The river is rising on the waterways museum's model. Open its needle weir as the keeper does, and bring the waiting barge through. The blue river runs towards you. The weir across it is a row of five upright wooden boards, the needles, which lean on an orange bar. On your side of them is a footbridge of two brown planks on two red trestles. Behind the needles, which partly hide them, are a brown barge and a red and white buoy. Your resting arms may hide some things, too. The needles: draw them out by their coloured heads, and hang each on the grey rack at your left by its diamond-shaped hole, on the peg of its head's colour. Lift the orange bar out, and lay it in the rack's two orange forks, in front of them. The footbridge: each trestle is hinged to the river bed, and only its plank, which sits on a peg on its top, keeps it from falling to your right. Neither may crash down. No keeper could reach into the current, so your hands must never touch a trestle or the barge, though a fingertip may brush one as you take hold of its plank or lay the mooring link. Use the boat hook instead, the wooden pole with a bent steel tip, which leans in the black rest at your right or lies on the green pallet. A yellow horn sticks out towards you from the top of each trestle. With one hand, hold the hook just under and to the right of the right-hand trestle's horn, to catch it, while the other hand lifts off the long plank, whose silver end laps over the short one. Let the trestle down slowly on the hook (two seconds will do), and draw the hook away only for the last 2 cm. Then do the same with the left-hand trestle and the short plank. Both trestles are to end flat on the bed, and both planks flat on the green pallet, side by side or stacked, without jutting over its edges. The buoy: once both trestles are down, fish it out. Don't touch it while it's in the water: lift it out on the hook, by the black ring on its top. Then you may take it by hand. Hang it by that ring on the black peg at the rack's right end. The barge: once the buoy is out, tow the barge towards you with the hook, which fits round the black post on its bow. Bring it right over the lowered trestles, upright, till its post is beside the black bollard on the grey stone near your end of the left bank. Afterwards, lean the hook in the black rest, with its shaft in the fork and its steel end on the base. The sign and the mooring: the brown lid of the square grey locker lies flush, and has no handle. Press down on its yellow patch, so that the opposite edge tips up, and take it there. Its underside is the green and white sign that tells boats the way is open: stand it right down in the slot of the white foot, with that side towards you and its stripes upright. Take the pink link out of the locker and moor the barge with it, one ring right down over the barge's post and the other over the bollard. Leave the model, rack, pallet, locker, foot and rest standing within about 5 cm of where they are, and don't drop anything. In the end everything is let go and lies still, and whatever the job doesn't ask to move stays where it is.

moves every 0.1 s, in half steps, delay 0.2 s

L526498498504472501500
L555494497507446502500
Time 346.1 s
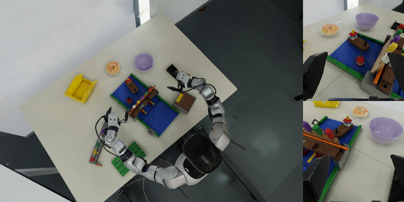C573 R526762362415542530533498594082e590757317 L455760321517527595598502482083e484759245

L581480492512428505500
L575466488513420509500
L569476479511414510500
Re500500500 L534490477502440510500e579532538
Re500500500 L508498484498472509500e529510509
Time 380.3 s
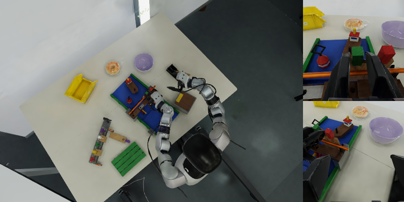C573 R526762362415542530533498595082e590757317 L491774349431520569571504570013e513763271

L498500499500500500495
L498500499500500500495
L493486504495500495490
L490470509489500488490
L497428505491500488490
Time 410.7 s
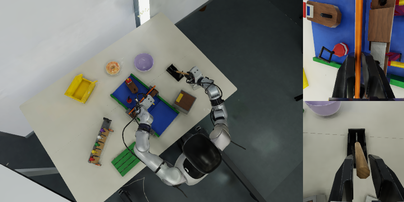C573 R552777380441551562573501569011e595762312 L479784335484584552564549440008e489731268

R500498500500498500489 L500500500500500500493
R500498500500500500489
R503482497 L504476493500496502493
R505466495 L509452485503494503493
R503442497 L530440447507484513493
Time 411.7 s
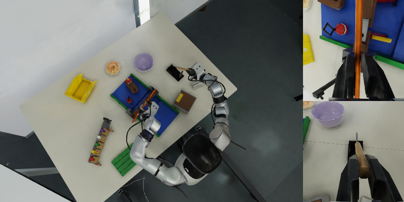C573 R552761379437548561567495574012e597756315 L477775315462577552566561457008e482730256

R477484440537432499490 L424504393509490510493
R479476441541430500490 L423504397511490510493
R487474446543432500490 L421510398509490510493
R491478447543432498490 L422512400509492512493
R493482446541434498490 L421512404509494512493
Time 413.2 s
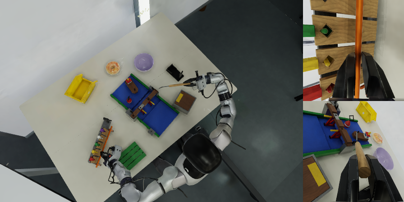C573 R545754354406535494475445580012e603752314 L429785263436558550556580480008e482727212

R503496503 L500504492
L501502496
hold
hold
hold
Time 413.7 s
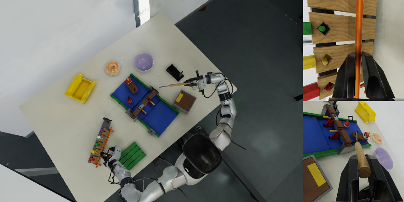C573 R545753354406533494476446580012e603752314 L429785263436558550556580480008e481728213

hold
L491512498503500503493
L483524498504498507493
L484530500504498507493
L490530500
L494518500500500502514
Re508490500 L496510499500500500509
Re508490500 L500504498500500500505
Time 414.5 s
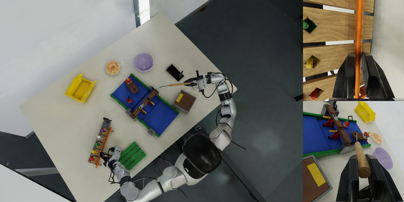C573 R545753354406533494476446581012e603751314 L427790263433555550554582482010e480731214

L502506500
R500504498 L502506500
L502506500
R491514473509488496490 L522488488
R483526449518478491490 L542472477
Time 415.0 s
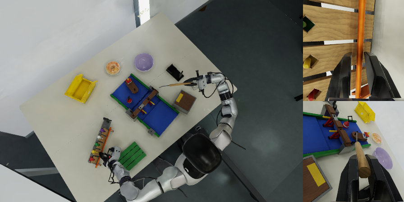C573 R545754354406534494475445580012e604751314 L427790262433554551554583482016e481730214

R471542417534462486490 L569470514497508486509
R463550400541454482490 L586480557496516474509
R462552404539456484490 L592484597493522465513
R465550418535462485490e505504495 L593486611490524461509
R469548458522476490490e490506502 L593486617488524460510
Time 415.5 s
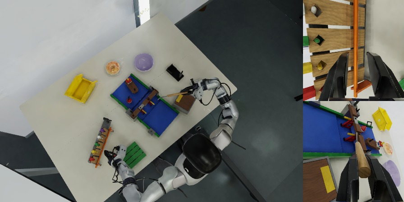C573 R540762338413545480452434558012e605753312 L440785269444562554560576475028e481727214

R473548490511488495490 L594486615488524460506
R481530507 L591486611488524462506
R493518504 L589484612488524462500
R498506500 L586482613488522462500
L584480613488520462500
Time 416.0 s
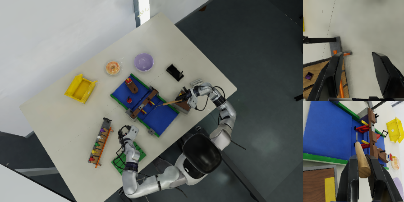C573 R535770334417551476444431547012e603756312 L462782297478579557572552455040e477730229

L584478613490520461500
L580476614490520461500e529512616
L576478609491520463500e542512613
L566472609496518468500
L539490583500510482500
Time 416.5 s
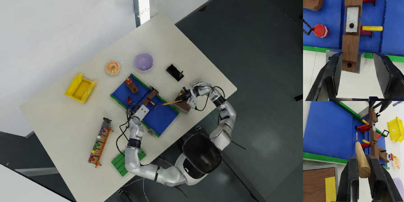C573 R535770334417551476444431546012e603756312 L483781323515586548574523437040e480733253

L520514557502504491500
L501512529
L499500515
L500492506
L505492505
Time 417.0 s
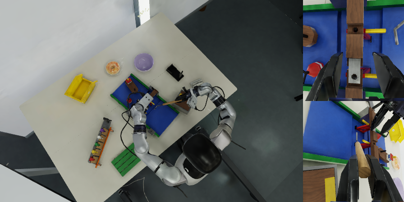C573 R535770334417551476444431546012e603756312 L489783334525584548574516434040e488737267

L507492504
L507492504
L505492505
L503492503
L503494503
hold
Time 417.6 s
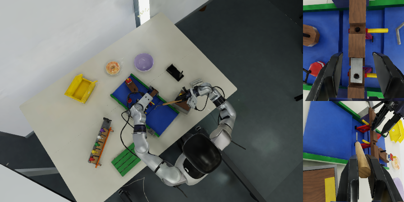C573 R535770334417551476444431546012e603756312 L489782335525584548573516434040e489736268

hold
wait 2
R493500506498500499490 L504512507
R484502510 L508524515
R479504515 L506532517
R480508519 L500538516
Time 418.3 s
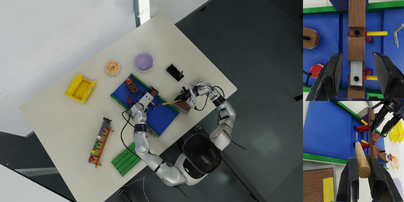C573 R533769335417550475445431546012e601756313 L491783337525584548572516432040e490737269

R481506521 L496526509
R481504521 L492514502
R489504513 L491506496498500500477
R497504505 L495506497498500500477
R502504500 L497506497498500500487
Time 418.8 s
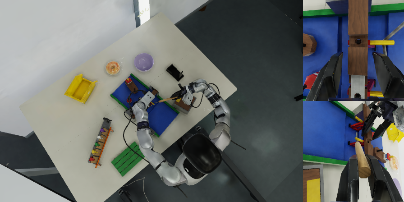C573 R528769339417550475444431547012e596756316 L492787339525584548572517433030e494739272

L499506496500500500492
L497506497500500500492
L497506497498500500492
L497506497
L499504496
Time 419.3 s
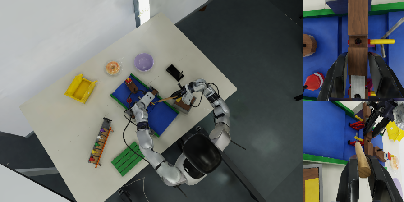C573 R529770339417551475444432547012e595756316 L491787339525584548572517433026e494739272

L499504496
L499504496
L498504499
L498504499
hold
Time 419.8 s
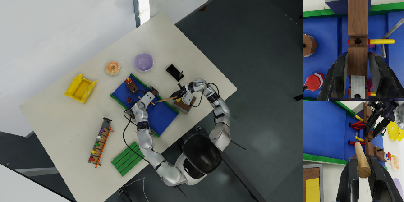C573 R529770339418551475444432547012e595756316 L491787339525584548572517432026e494739272

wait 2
L500494500
L500486500
L500480500
L500474502
L501462496
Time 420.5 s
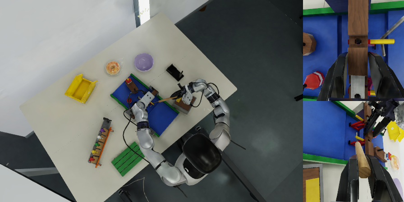C573 R529770339418551475444432547012e595756316 L491787338525585547572516433026e493738271

L503450487
R503500503 L497458464
R506500507498500500490 L492468452505504495490
R507500511 L497474445504510493490
R507498511496502501490e503488505 L496478443504512493490
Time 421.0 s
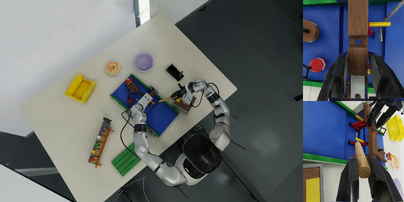C573 R529770339418552475443433547012e595755317 L486783329522587545573515434026e486736263

R506498509e503488505 L492480442504510493490
R506502509 L490480443506510492490
R504500509 L490480445506512492490
R507500511 L490480445506512492490
R506502509 L488482445507510494490
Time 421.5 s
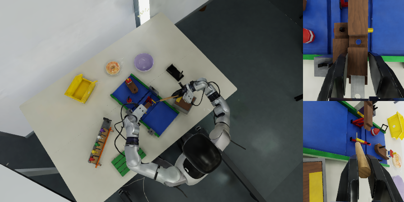C573 R531771342418552475443433548012e595754317 L479783312526587541572511431026e478735248

R506502507 L488484445509510494490
R504504507 L487486446509510494490
R504504507 L487486448509510494490
R504504507 L485488448509510496490
R506506507e499490504 L483490449509510496490
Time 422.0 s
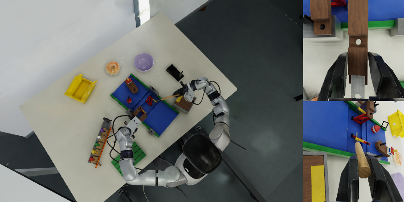C573 R533773343418552475443433548012e594754318 L474785297530587539571507430026e476734235

R503506505e497490505 L483492447507510496490
R503506505 L479492448507508496490
R504506507 L474494445508506498490
R502506508 L473496443508506498490
R503508505 L473496443508508498490
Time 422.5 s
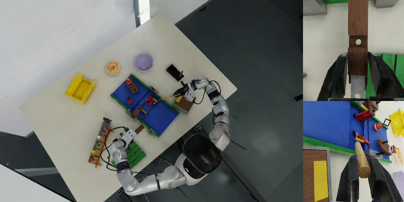C573 R534775345418552475443433548012e593753318 L469788281534587536568504427026e477733225

R503508503 L472496443508508498490
R503508503 L472496443508506498490
R501508504 L469496442508504498490
R501510504 L467496442506504499490
R501512504 L465496441506504499490
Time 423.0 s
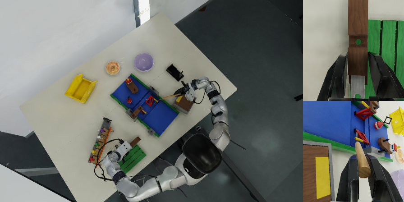C573 R535777346418551475444433548012e591753319 L462792263538586533565500424026e478733219

R500508502 L475492465508502500490
R500504502 L488488493509502502490
R507502494 L496486509509502502490
R515500486 L496488509507500502490
R518498481e543492491 L496488509507500502490
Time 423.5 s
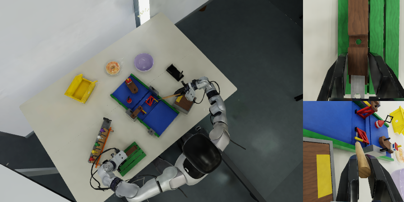C573 R536779345418552474443434548012e592753318 L459792256540586532564500423026e478734218

R517490484e541488492 L496488509507500502490
R516494482 L496488507506500500490
R516498480 L498492507
R512498489 L497494503
R506496499
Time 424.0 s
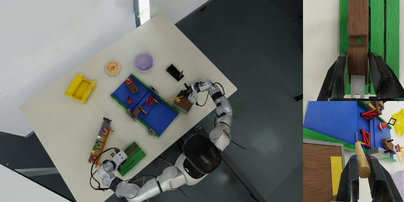C573 R540778341418551475443433548012e597753317 L459791257539585535564502423026e478734218

R503496503
R503498505
R503498505
R503498505
R503496503
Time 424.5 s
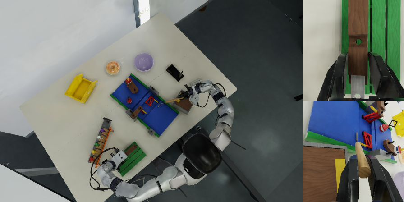C573 R540778341418551474443433548012e599753316 L459791257539585535564502423026e478734218

hold
hold
hold
hold
hold
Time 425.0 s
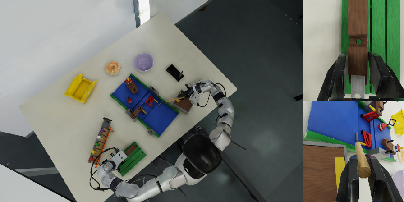C573 R541778341418551475444433548012e600752316 L459791257539585535564502423026e478735218

L500520500505500505490
L500542500508500508490
L500546500508500508490
L502540500503502505490
L500524500500502502514
L502514500498502500513
L501508498498502500509
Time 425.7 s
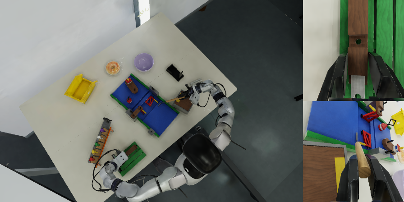C573 R541778341418551475444433548012e600752316 L459797257536584540564509424029e479737217

L503506497
L503506497
L503506497
L503506497
R501476489 L495478495
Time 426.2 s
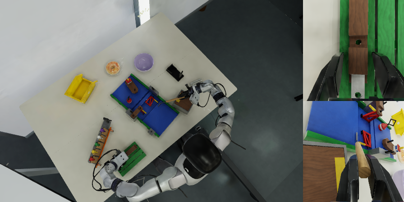C573 R541778341418551475444433548012e601751315 L459798257536585539564509423038e479737218

R502450477 L487450491498500500500
R479450450504496507490 L502442543494494508500
R451462428505494513490 L524448597493490512500
R444478423505494513490 L546464629485490516500
R448482432509496510490 L549472632482488517500
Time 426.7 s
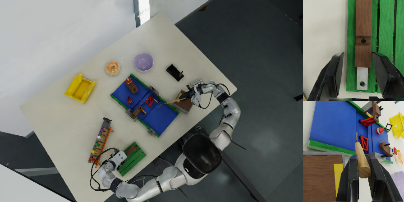C573 R539772334417549474445431548012e606748314 L459789264531587538565510425038e478733220

R447486435509496510490 L546470635482486519500
R444490433509496510490 L542468636482486521500
R452510463506496507490 L535464633483482523500
R459532492 L535462632483482523500
R477528508 L524464624485480522500
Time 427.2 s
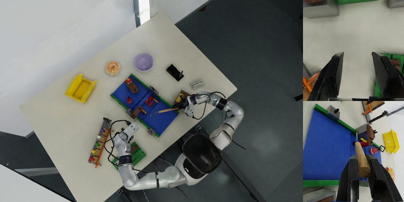C573 R527769319414544473448425542012e608748312 L471782297518594529567510427038e478731239

R493520506 L519464619487480522500
R500508500 L504494583492484516500
L490522550497488511500
L482520521500492506500
L491504513
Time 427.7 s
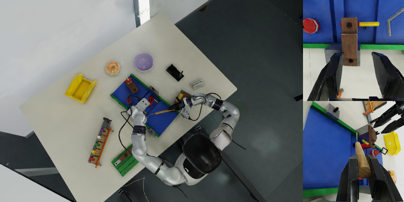C573 R525772321414544474448425542012e605752313 L478781319505598520573510432038e487730265

L494492508
L500492506
L500492506
L500492506
L500492506
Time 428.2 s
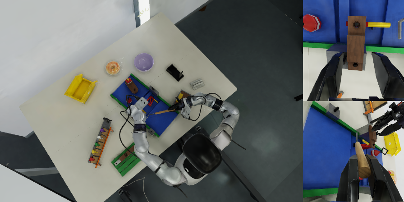C573 R524773321414544474448425542012e605752313 L477782320504598520574511434038e489732268

L501492504
L500494502
hold
hold
hold
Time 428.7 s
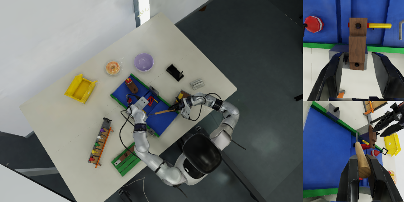C573 R524773321414544474449425542012e604752313 L477781321502598521573512433038e489733268

R491500504 L501512504
R481500507 L502526508502502500500
R477500514 L502538510
R480504519 L502542508
R481504521 L501526506
R481502521 L499512502
R487500514 L500504502500500500479
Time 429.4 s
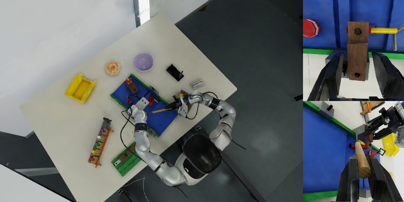C573 R520772323414544473449425542012e601754315 L477787323502598521573513433038e490735269

R495502505 L502504501500500498479
L502504500500500498489
L502504500500500498492
L502504500500500500492
L502504500500500500492
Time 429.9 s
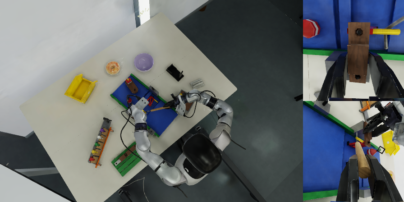C573 R518772325414544474449425542012e598754316 L477787323503598521573513433026e490735269

L502504500
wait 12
L500496500
L500488500
L500480500
L500474500
L502464493
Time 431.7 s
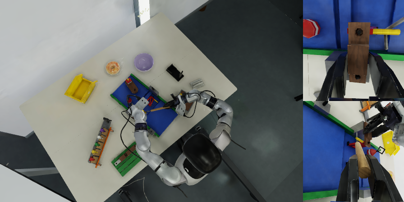C573 R518772325414544473448425542012e598754316 L477786323503598521573513433026e489734268

L506458484
R503500503 L504466460498502499490
R506500507 L504480441497504497490
R507500511498502500490 L501490428497506495490
R509498512 L506496426496508493490
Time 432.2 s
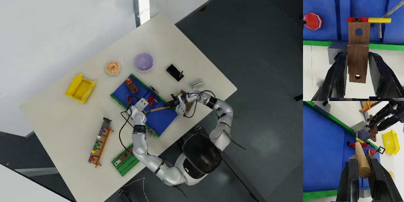C573 R518773325415545473448425541012e598754316 L475781316501598521573513433026e485731263

R510498514 L506496426498508492490
R510500514 L506498426498508492490
R512502514 L505500427499508494490
R511500512 L505504429499510494490
R509500512 L505506429499510494490
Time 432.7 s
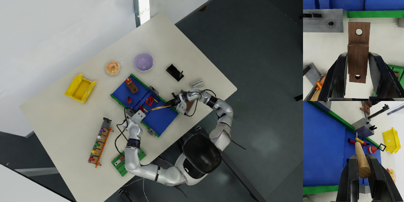C573 R520773327415545474448426542012e598754316 L473781298505598517572509431026e478729246

R511504512 L505508429499510494490
R511504512 L505510431499508494490
R509504510 L505512431499508494490
R509506510 L504512431499508494490
R508508508 L503512429499508494490
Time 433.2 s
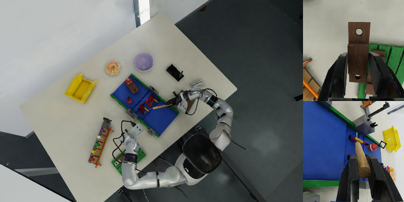C573 R521775329415545474448426542012e598754316 L471784281508599515569505428026e476728230

R508508508 L503516427496508493490
R508508508 L503516427496508493490
R508510508 L501518428497508495490
R508510506 L500518426499508494490
R506512507 L498518424497508495490
